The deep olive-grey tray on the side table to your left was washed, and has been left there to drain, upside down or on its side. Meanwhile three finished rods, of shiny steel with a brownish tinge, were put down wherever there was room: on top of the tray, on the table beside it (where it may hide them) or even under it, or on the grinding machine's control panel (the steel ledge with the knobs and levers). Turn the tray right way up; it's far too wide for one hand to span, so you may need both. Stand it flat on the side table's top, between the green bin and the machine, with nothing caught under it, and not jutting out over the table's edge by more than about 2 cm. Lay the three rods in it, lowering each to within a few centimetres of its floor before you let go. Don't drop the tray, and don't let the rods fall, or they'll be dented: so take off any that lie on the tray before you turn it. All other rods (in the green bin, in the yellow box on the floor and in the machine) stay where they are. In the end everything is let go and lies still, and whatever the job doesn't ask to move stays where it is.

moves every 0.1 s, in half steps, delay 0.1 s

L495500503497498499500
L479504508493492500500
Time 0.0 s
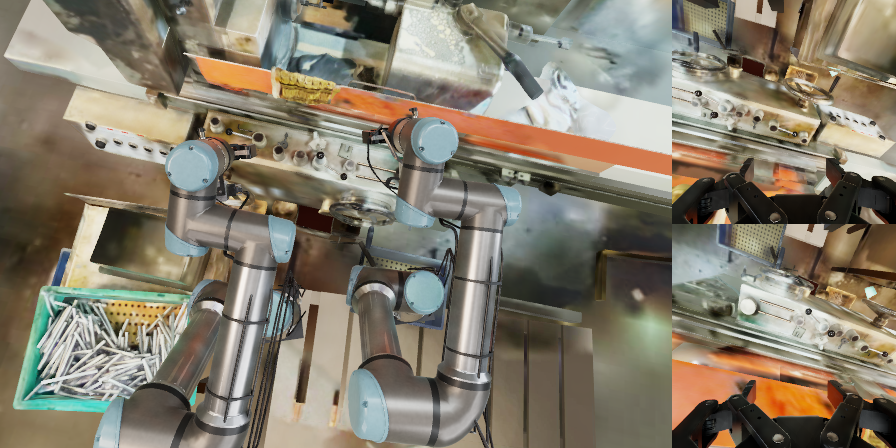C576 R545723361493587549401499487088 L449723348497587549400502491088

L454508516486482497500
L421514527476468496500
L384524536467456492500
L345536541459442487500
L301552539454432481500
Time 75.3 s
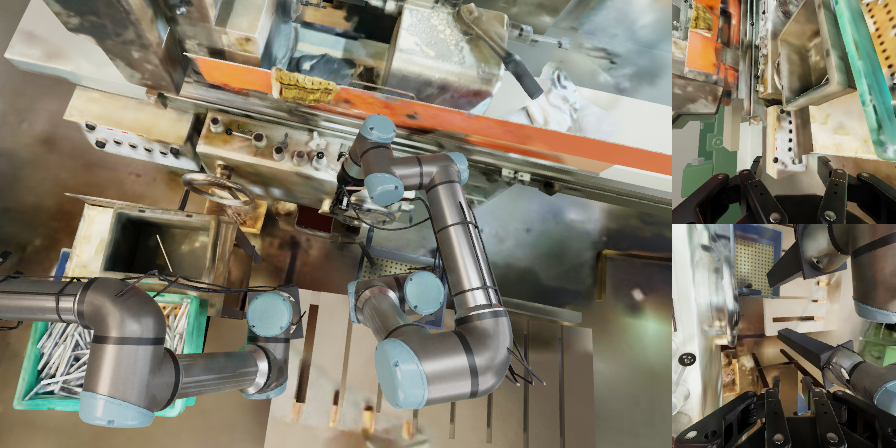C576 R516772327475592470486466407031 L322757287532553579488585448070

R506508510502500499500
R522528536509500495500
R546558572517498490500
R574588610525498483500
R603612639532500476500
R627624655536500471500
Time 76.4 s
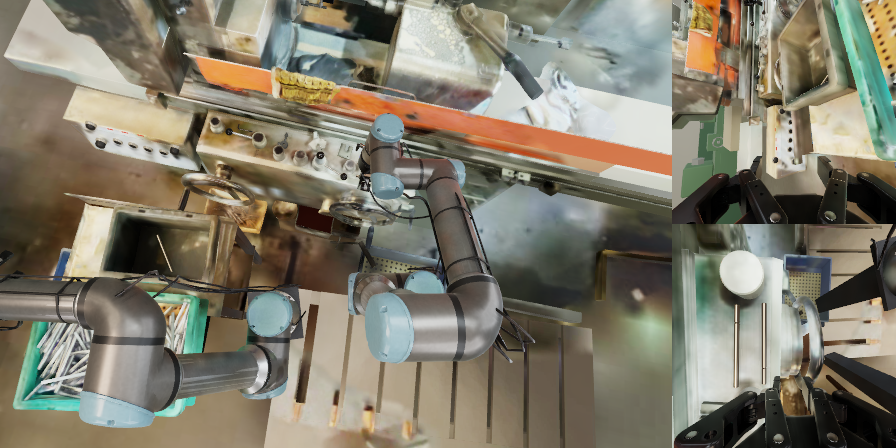C576 R542797358496600496482496402031 L322757287532553579488585448070

R542528531508502490500
R523516514504500495500
R510510505
R504506502
R503504501
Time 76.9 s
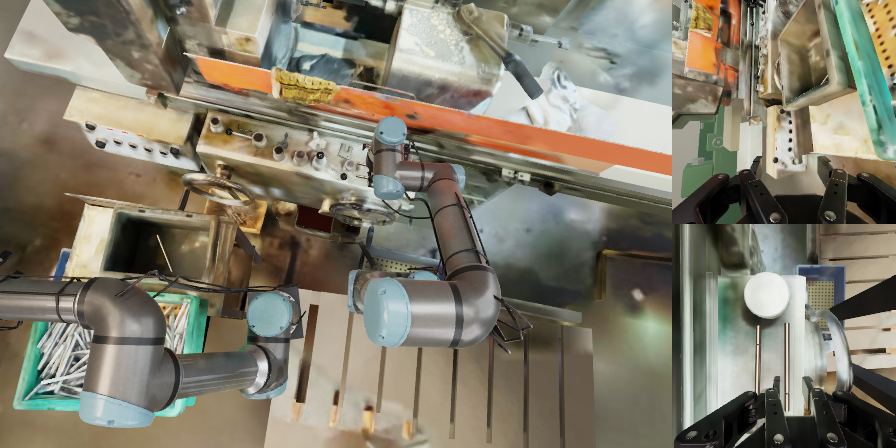C576 R547800362500600500481500402031 L322757287532553579488585448070

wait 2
R509510499
R514518501
R521524499
R523528500
R523528500
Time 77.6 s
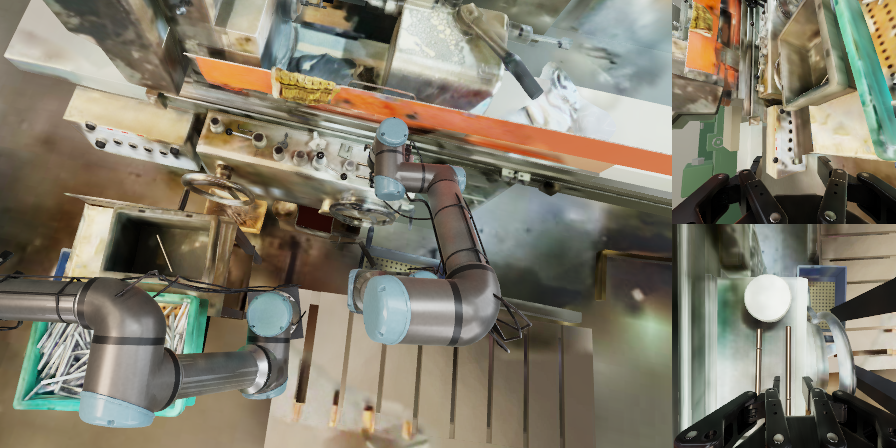C576 R549802362500600500481500402031 L322757287532553579488585448070

R523526500
R519520500
R512514500
R507508500
R503504501
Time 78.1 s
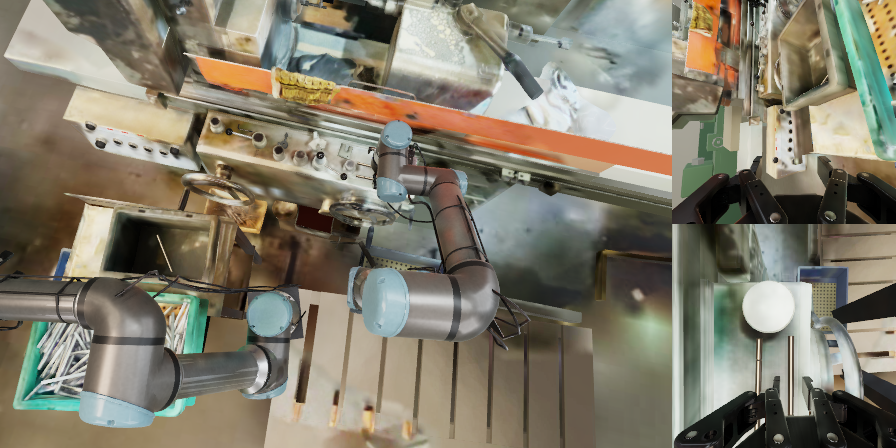C576 R552805362500600500481500402031 L322757287532553579488585448070

hold
R500502500500500500470
R500502500500500500470
R500502500500500500470
hold
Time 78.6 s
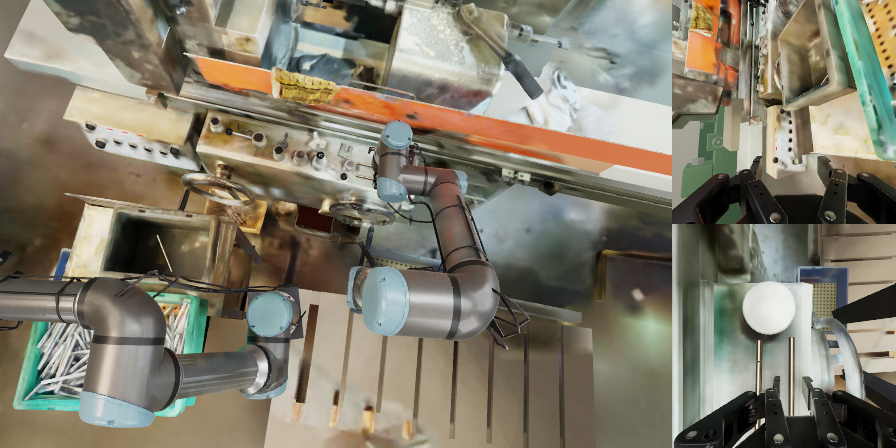C576 R552805362500600500481500402024 L322757287532553579488585448070

R500502500500500500477
R500500500500500500492
R499500498500500500492
R499500498500500500492
R501488497
R501476497
R501464497
R501454502
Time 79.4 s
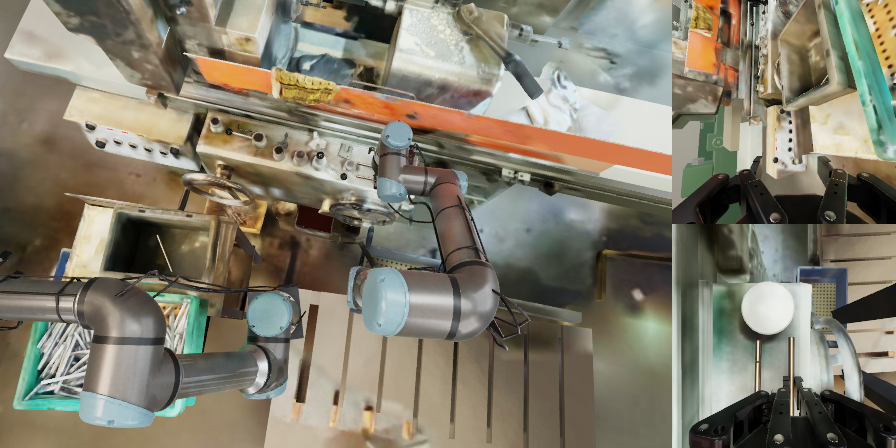C576 R552804362500600500481500402009 L322757287532553579488585448070

R499450503
R499460503
R499472503
R500482500
R500488500
